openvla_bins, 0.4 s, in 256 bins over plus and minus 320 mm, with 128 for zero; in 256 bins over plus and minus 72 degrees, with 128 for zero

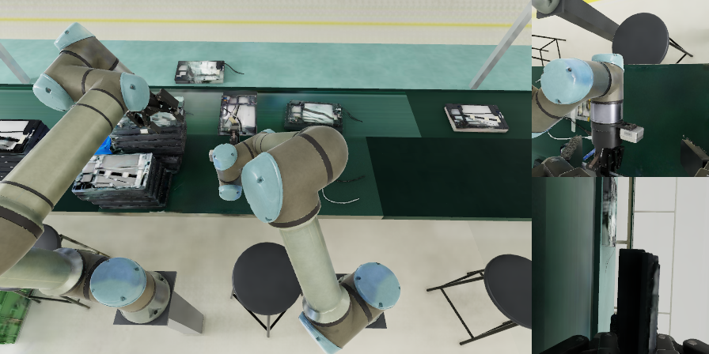R -117 -194 1153, 0 -79 61, 0 -61 -79, 23. L -281 -151 863, 50 53 69, -86 30 40, 87. Camera 981, 1 -54 -84

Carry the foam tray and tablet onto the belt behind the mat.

130 101 156 120 128 128 0 128 128 128 128 128 128 255
